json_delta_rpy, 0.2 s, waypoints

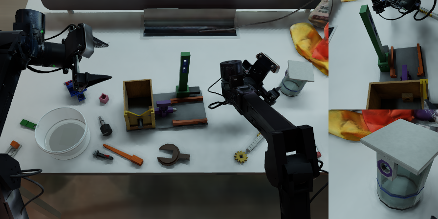R 587 -302 89, 57 -75 -33, -80 -59 -3, 87. L 472 179 279, 30 -84 -45, -95 -22 -21, 87. Camera -4 -5 852, 51 4 -86, 6 -100 0

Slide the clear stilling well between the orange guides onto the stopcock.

{"right": {"position": {"x": -2.8, "y": -18.2, "z": -6.7}, "rotation": {"roll": -2.5, "pitch": -0.1, "yaw": -6.4}, "grip": 1.00}, "left": {"position": {"x": 0.1, "y": 0.0, "z": -0.3}, "rotation": {"roll": 0.0, "pitch": 0.1, "yaw": 0.1}, "grip": 1.00}}
